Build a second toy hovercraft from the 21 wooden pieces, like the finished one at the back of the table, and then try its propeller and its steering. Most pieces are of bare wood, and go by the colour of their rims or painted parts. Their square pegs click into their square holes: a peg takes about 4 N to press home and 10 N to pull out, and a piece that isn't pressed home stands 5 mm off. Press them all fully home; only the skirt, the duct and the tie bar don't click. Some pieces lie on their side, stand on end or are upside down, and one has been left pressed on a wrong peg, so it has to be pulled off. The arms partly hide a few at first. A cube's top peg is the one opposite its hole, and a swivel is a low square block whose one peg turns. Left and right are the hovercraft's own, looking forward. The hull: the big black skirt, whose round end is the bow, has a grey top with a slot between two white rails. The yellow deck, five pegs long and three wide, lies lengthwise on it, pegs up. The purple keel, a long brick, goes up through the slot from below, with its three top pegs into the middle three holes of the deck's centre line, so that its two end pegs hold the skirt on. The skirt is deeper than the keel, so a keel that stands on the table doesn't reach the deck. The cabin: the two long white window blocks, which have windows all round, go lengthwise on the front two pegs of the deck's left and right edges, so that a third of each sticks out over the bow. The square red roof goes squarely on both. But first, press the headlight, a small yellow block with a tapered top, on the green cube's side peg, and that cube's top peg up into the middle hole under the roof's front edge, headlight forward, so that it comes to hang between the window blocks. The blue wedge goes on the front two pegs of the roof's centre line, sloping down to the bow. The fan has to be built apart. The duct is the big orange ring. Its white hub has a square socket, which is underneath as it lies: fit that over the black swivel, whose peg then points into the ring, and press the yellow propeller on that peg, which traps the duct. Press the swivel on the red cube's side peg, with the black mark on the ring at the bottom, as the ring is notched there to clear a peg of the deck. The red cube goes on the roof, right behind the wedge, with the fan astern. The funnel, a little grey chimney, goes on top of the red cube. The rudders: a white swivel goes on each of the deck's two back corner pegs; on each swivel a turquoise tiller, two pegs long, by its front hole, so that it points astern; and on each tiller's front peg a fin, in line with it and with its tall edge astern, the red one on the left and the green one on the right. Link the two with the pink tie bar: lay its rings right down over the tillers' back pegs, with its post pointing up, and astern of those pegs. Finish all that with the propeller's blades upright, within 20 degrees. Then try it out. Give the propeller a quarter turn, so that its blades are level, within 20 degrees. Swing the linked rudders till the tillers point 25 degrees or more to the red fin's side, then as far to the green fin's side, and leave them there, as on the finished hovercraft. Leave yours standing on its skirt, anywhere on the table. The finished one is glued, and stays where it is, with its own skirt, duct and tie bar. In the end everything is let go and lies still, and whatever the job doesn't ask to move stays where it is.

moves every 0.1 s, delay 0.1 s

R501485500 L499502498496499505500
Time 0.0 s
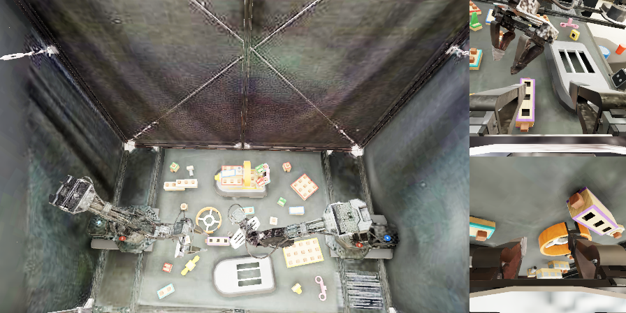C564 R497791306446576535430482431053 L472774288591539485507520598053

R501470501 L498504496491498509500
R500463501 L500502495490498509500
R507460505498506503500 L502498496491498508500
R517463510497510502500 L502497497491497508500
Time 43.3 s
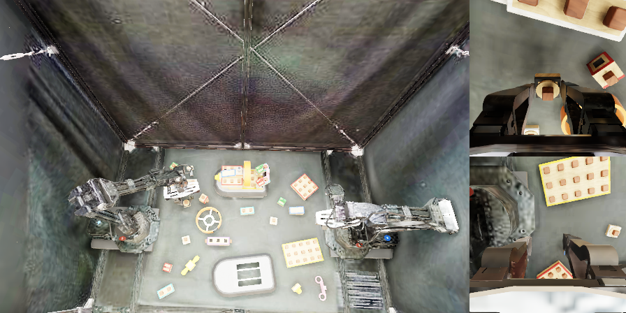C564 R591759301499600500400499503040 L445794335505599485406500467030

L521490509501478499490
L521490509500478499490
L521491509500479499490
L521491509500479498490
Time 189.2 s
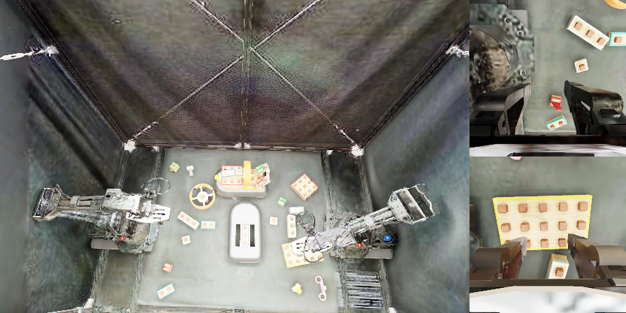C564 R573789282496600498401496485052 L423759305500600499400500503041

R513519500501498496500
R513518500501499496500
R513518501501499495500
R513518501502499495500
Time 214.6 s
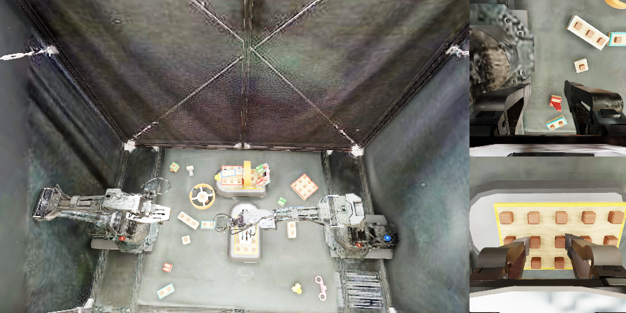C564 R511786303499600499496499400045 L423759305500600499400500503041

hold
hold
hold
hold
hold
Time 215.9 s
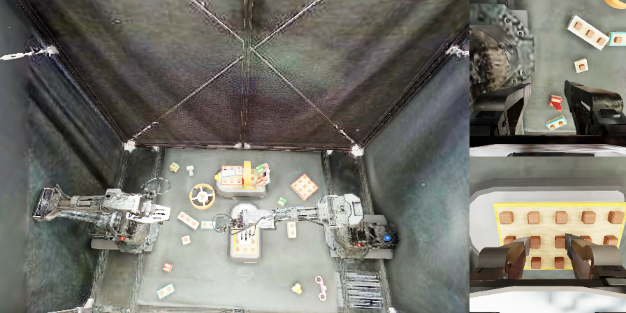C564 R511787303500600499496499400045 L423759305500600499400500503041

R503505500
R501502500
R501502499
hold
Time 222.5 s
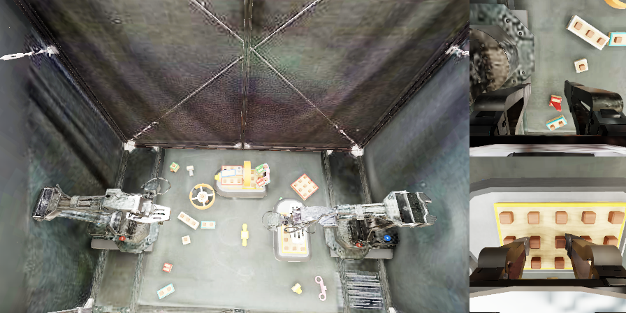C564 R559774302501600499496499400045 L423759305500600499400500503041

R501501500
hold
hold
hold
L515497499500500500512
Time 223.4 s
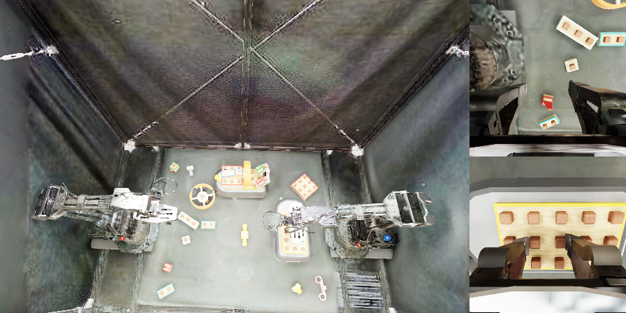C564 R559774302501600499496499400045 L432757305500600499400500503052

L543495497
L544497496
L543499496
L543499496
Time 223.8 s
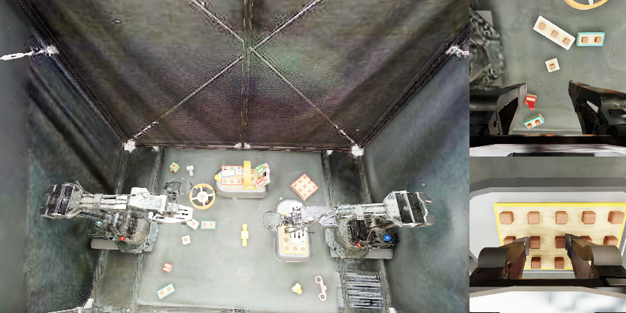C564 R559774302501600499496499400045 L446757304499600499400499503052

L543502495
L544504495
L543505495
L542506494
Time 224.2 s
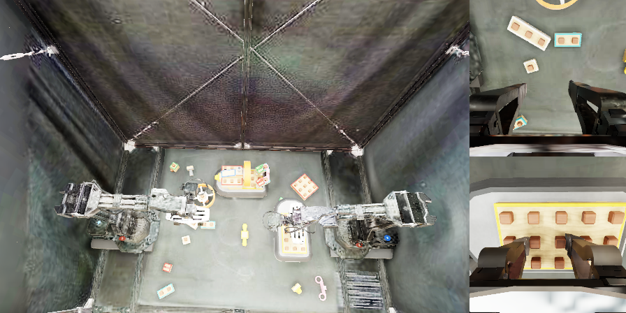C564 R559774302501600499496499400045 L461760304498600499400498503052

L541508494
L541509494
L540511494500501498500
L540512494500501497500
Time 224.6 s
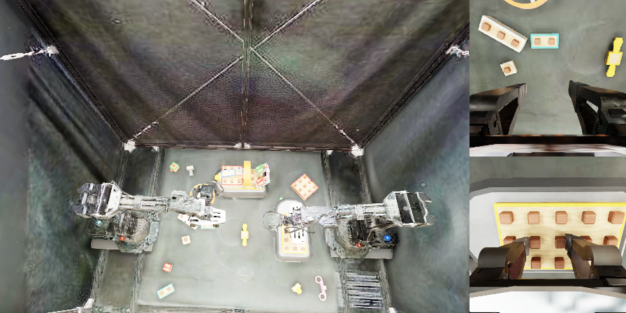C564 R559774302501600499496499400045 L474765303498600500400498503052

L539512493500501497500
L538514493500502497500
L537516494500501497500
L537516494500501497500
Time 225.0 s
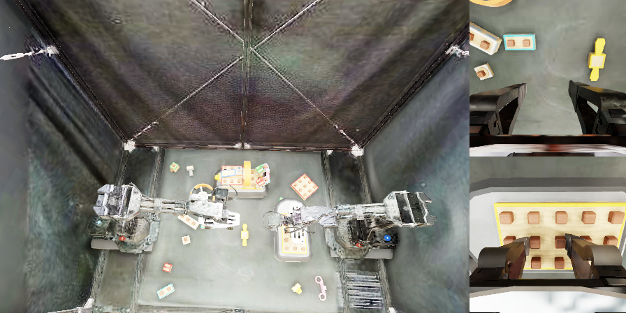C564 R559774302501600499496499400045 L487773303498600500400498503052

L536517493500501497500
L535518493499501497500
L534518493499501496500
L532519494499501497500
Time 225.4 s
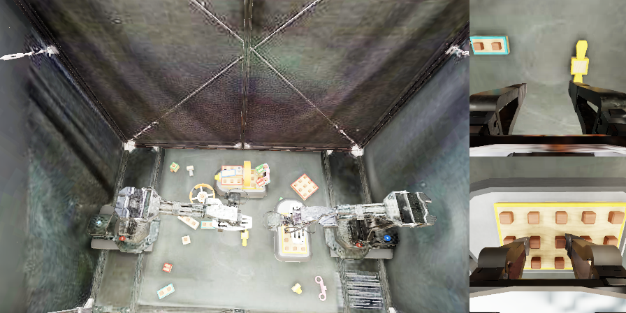C564 R559774302501600499496499400045 L498783302497600500400497503052

L530518494500501496500
L526515494500501497500
L522509494500501496500
L516506494500501496500
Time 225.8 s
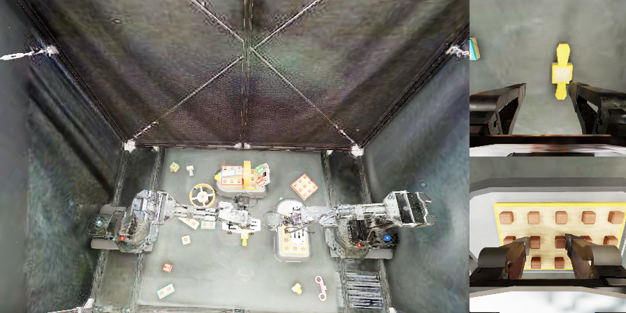C564 R559774302501600499496499400045 L506793301497600500400497504052

L511503495500501496500
L509501495499501497500
L508499496499501497500
L507497496499500496500
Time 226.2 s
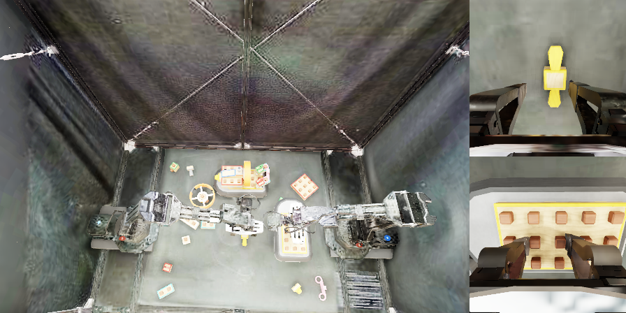C564 R559774302501600499496499400045 L508798301497600500400497504052

L507496497500500496500
L506496497500501497500
L505497497
L506495497500501497500
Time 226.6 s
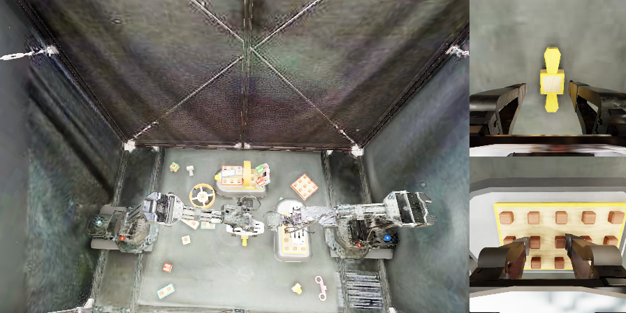C564 R559774302501600499496499400045 L509801301497600500400497504052

L506491497500500496500
L505489496500500496500
L505487496500501496500
L504487496499501497500
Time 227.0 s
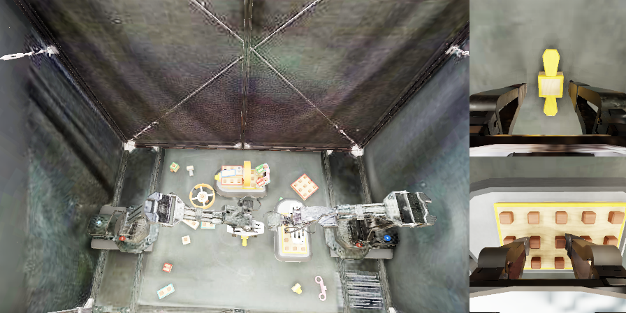C564 R559774302501600499496499400045 L509802301498600500400498504052

L503487496499501497500
L504487496500501497500
L503488497500501497500
L503489497
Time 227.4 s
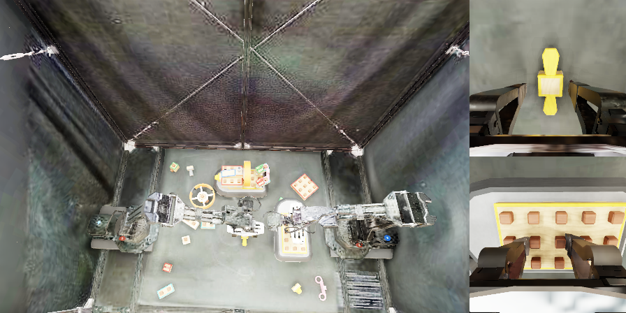C564 R559774302501600499496499400045 L509801300498600500400498504052

L503490499
L502495500
hold
hold
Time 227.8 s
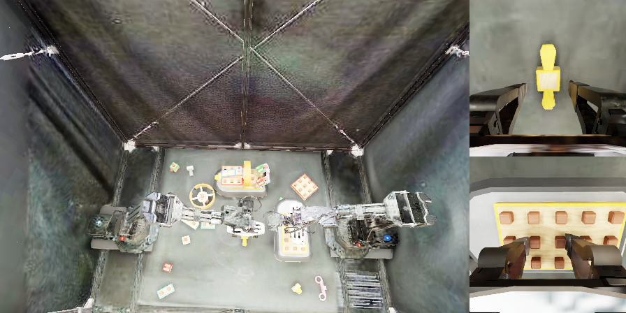C564 R559774302501600499496499400045 L510799300500600500400500504052

hold
L500501501500499500500
L501504501
L501506501
L500510501
L500511501
L498514501
L496517501
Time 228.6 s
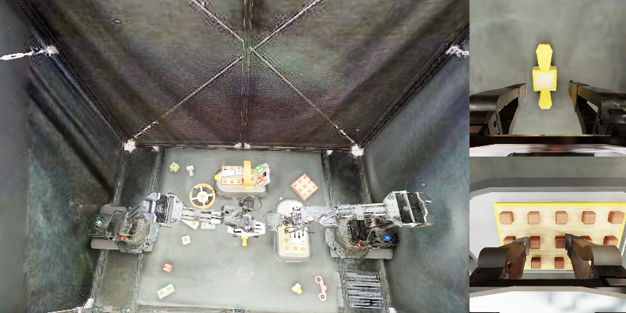C564 R559774302501600499496499400045 L512799300503600499400503504052

L496520501
L494518501500499503500
L494516501500499503500
L493515501500499503500
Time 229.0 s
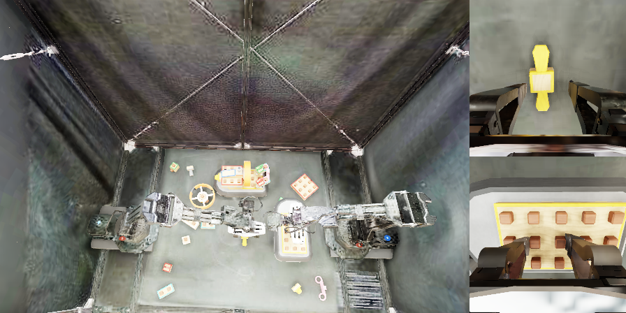C564 R559774302501600499496499400045 L512801300504600499400504504052

L493514501500499503500
L493513501500499504500
L494512501500499503500
L495510501
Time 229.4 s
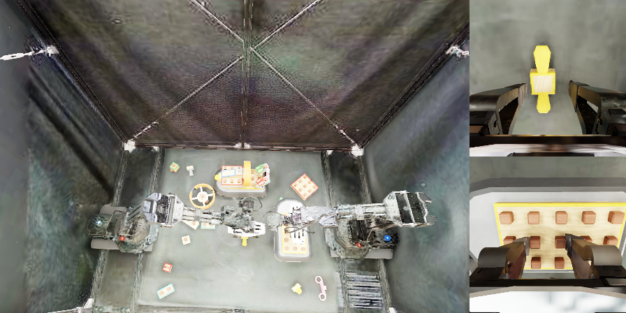C564 R559774302501600499496499400045 L511802300502600499400502504052

L496507501
L498504501
L499502501
hold
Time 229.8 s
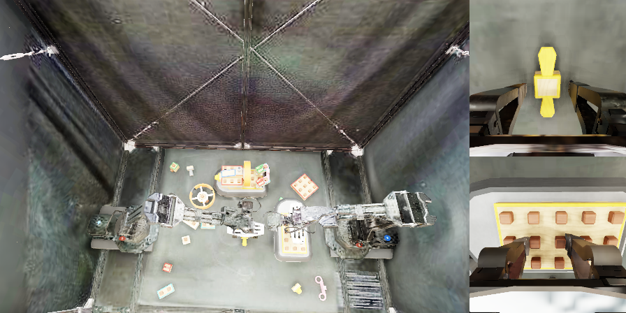C564 R559774302501600499496499400045 L510804300501600499400501504052

hold
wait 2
L500500500500500500460
L500500501500500501460
L500500500500500500461
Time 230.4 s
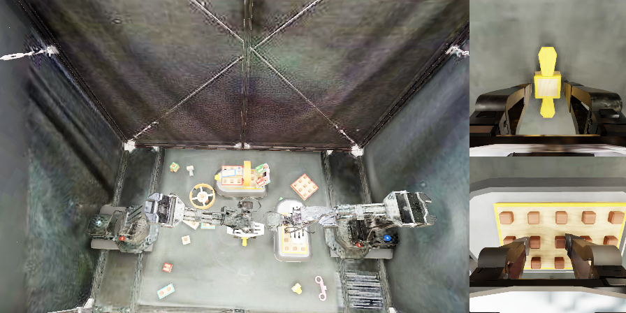C564 R559774302501600499496499400045 L510804300501600499400501504031

L501499501500500500470
L501499500500500500470
L501499500500500500470
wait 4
L498485497
L496471494
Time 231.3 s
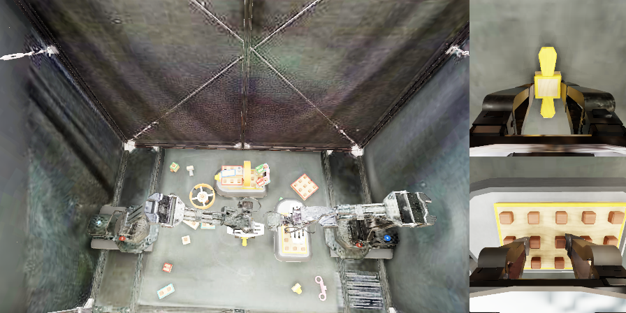C564 R559774302501600499496499400045 L510804300500600499400500503031

L498470494
L493474484
L484481473500501497490
L476486467
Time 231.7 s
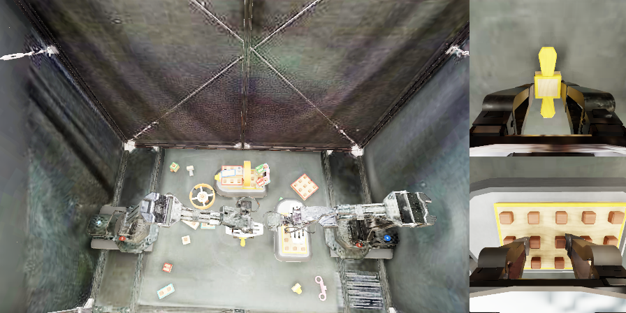C564 R559774302501600499496499400045 L506798297499600499400499502031

L472489466
L470491468
L469492471
L468493473
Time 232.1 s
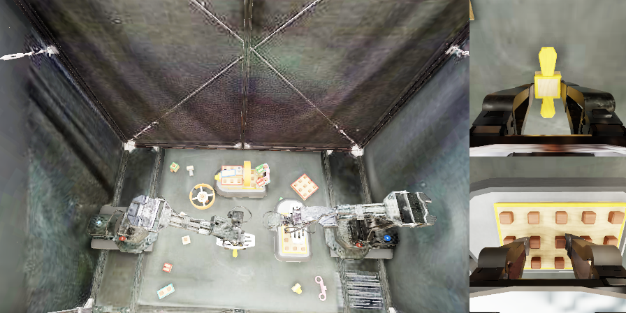C564 R559774302501600499496499400045 L497797285499600500400499503031

L465494474
L465495476
R486499500 L464496478
R473497500 L461498480
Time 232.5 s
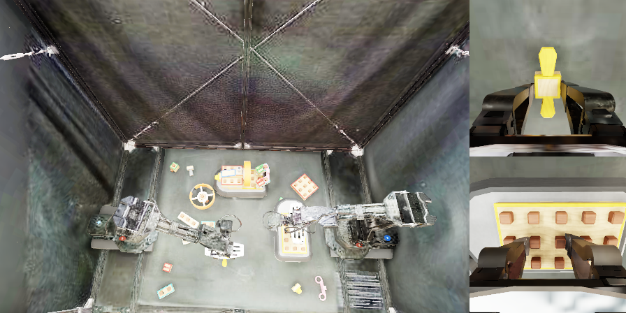C564 R559774302502600499496499400045 L486796277500600500400500503031

R464496500 L462498482
R458496500 L461500484
R455498499 L460500486
R453499497 L460502488
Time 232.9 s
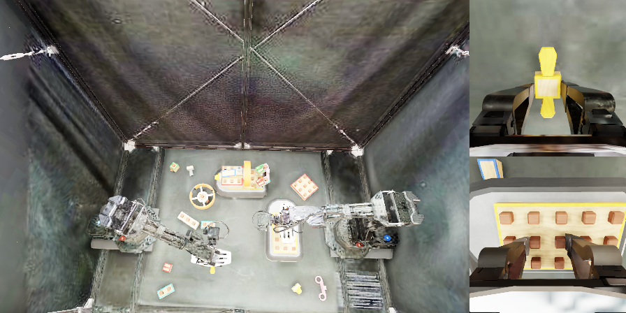C564 R547774302502600499495499400045 L473796271500600500400500503031

R467499496 L471501492
R467501496 L472503494
R463503496 L469505495
R456504495 L464507494
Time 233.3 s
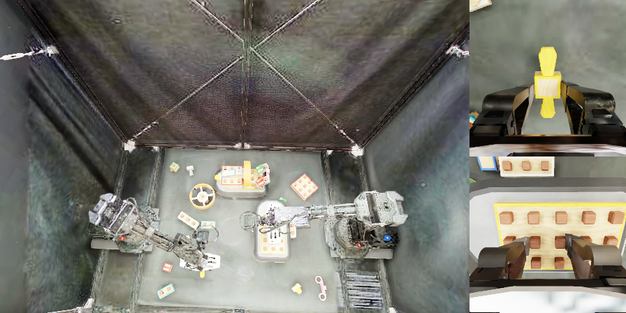C564 R535775302502600499495499400045 L464797268500600500400500502031

R467501495 L473505495
R468503495 L486510499
R464506495 L493517501
R457508494 L495522501
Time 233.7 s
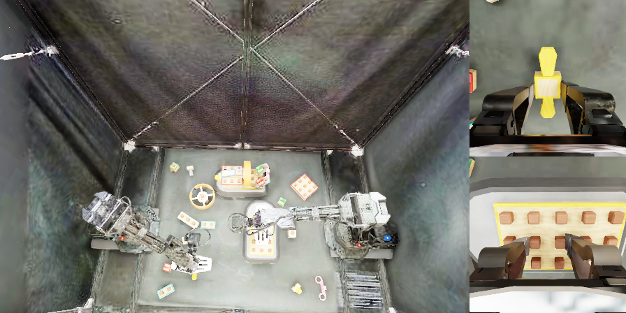C564 R524778301503600499495499400045 L458799266502600499400502503031

R469505494 L494518502
R470506493 L494512502
R471508494 L494507502
R471509493 L495506502
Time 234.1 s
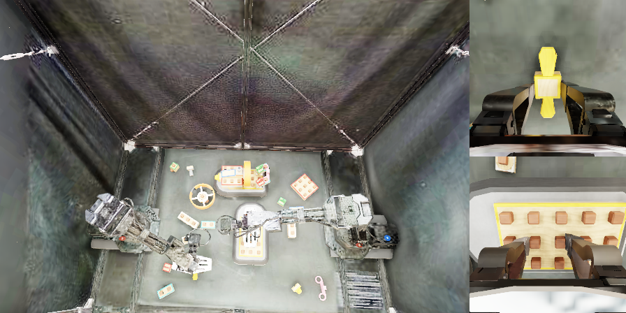C564 R514782300503600499495499400045 L458802266502600499400502503031

R474506494500499503490 L494506502
R481502494500499503490 L494506502
R487503495 L495504501
R491504495 L498502500
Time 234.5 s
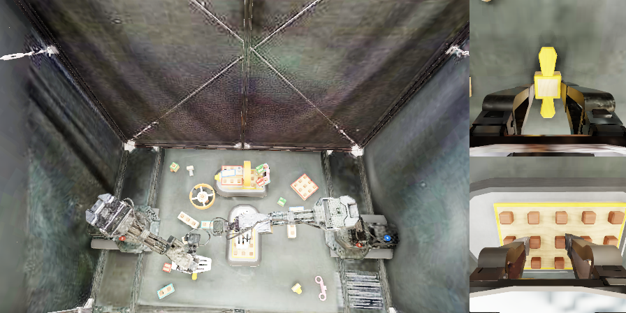C564 R509786299503600499495499400045 L457803266501600499400501503031

R493504495
R494503495
R495504495
R496505495
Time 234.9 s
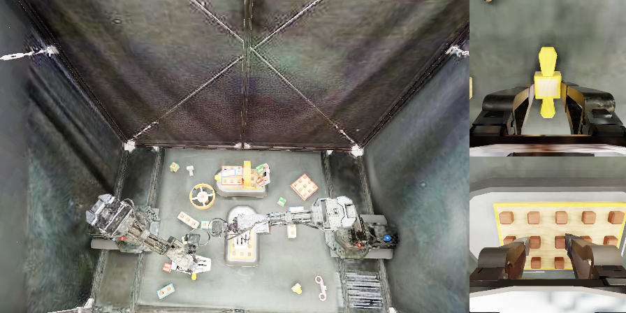C564 R507789299502600499495499400045 L457804266501600500400501503031

R497506495
R498503494
R499501494
R499499494
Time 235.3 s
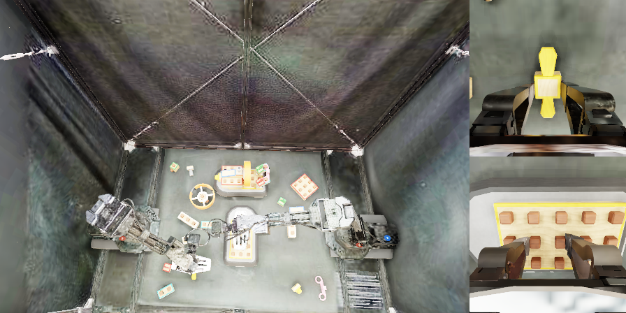C564 R507791299501600499496499400045 L457804266501600500400501503031

R499497496
R500498495
R500498495
R499497496
R499497497
R500497497
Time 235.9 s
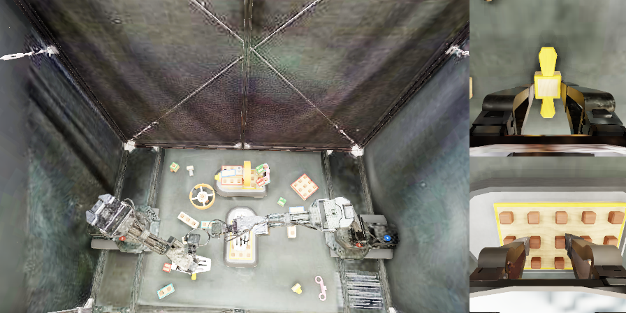C564 R507791298501600499496499400045 L457804266501600500400501503031

R500498498
R500498500
R500498500
R500497500
R500498501
R500498501
R499498500
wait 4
R499498501
hold
hold
hold
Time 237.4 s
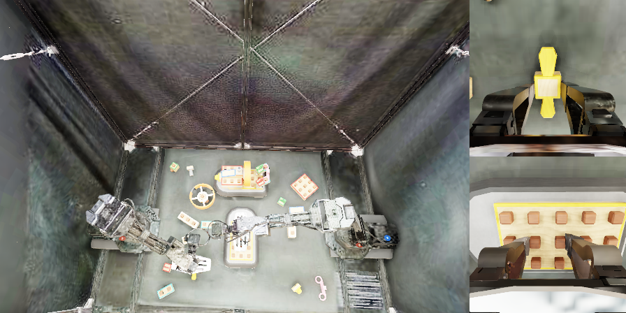C564 R507791297501600499496499400045 L457804266501600500400501503031

R500500501501500500514 L499500500499500500516
R500499501501500500509 L500499500499500500516
R499499500500500500508 L500499500500499500514
hold
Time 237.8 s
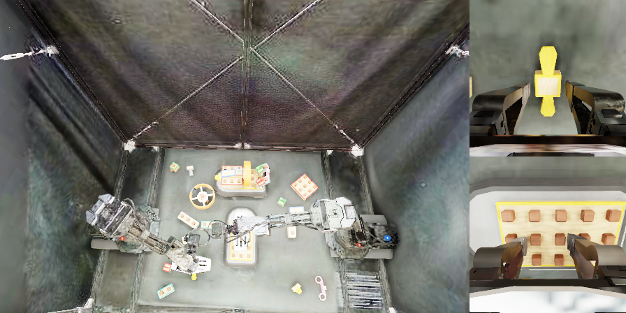C564 R507790298500600499496499400052 L457804266501600499400501503045

R500502501
R499502500
R499502500
R500503500
R500503500
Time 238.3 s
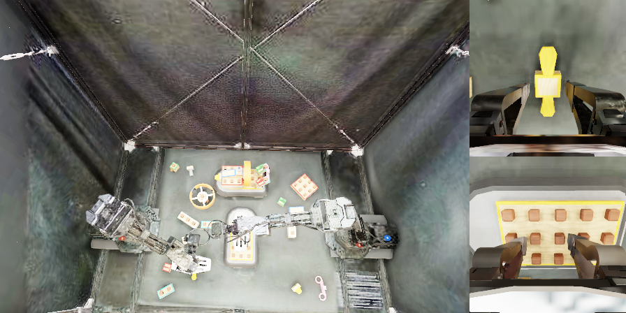C564 R506790297500600499496499400052 L457804266501600500400501503045

R501503501
R501503500
R500503501
R501502501
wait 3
R501481500 L500482502
R503462501500502500500 L500464504499500500500
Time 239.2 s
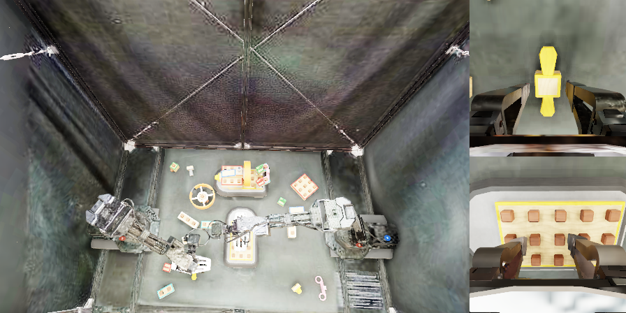C564 R507790297501600499496499400052 L456802267500600500400500503045

R510455501500507501500 L498466517496495501500
R517457502500512502500 L498477530493492501500
R522463502500515502500 L496488540493489502500
R529470504500516500500 L491493542492487502500
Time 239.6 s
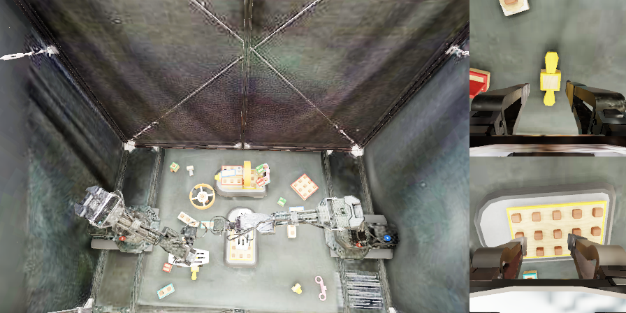C564 R511776297501600499485499401052 L456792274501600493400500496045

R531473504500516500500 L486496540491487501500
R530477505501515500500 L486497536491488501500
R533478504501517500500 L483499535491486500500
R537478504501518499500 L481499535490485498500
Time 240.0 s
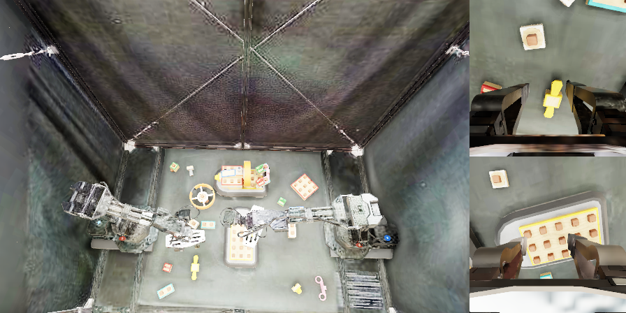C564 R521768298500600499466499406052 L451790287503599483402499481045

R531482504500515499500 L484500527492487498500
R532484504500515499500 L489511518494490499500
R536485505500518499500 L491522510496493499500
R531488504500515499500 L493522506497495500500
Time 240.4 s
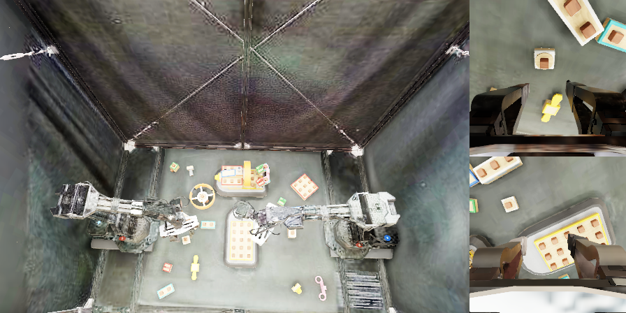C564 R531762299500600499448499415052 L446791294509597476405502469045

R533489503500515499500 L495515504498497501500
R538490503501517499500 L497509502
R532492503501514499500 L498506501
R533493503500515499500 L498505501
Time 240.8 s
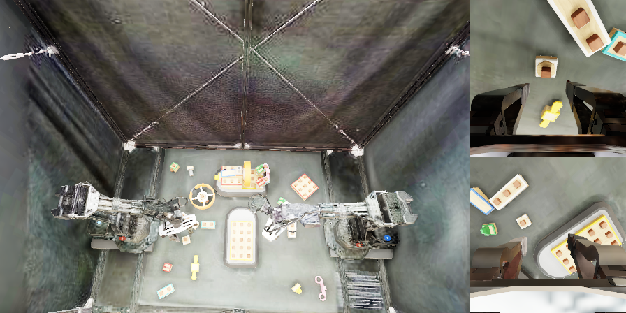C564 R542757299498600499433498425052 L446794295511596475406502467045

R538495503500518498500 L498505501
R532497503500515498500 L498505501
R533498502500515498500 L498504501
R538500502500518498500 L499503501
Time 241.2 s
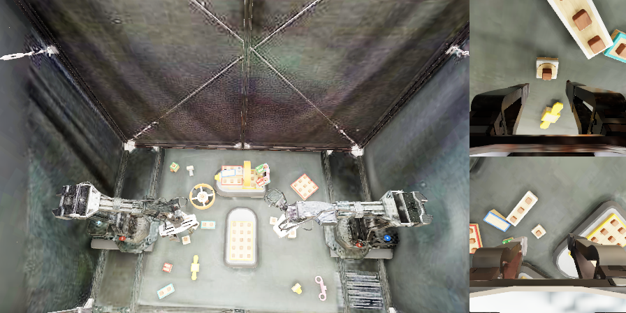C564 R552754300498600499421498439052 L445795295510596475406501467045

R531501502500514498500
R533503502500515498500
R538504501500518498500
R531505501500514497500
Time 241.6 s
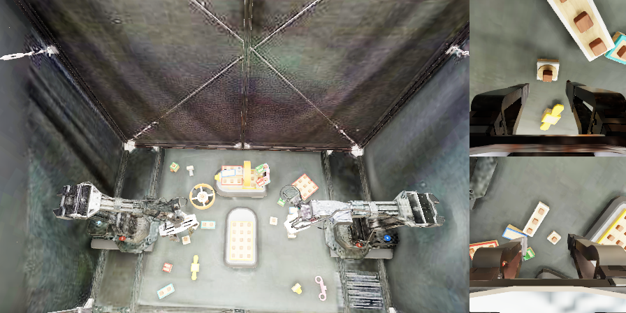C564 R564753300497600499410497456052 L445795295509596475406500467045

R532507501500515497500
R537510501500518496500
R529508501501515497500
R528511501500514497500
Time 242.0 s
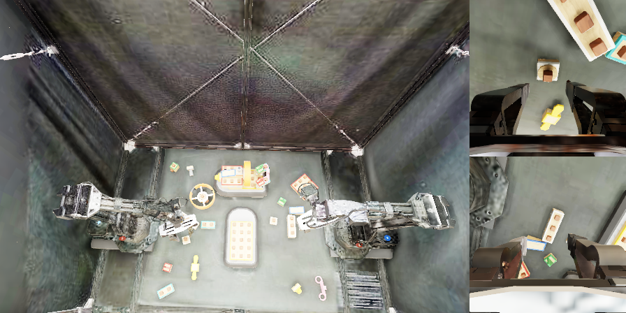C564 R574753300496600499404496474052 L445795295509596475406500467045

R528512501500514497500
R529512501500514496500
R520510501500509496500
R516510501500508496500
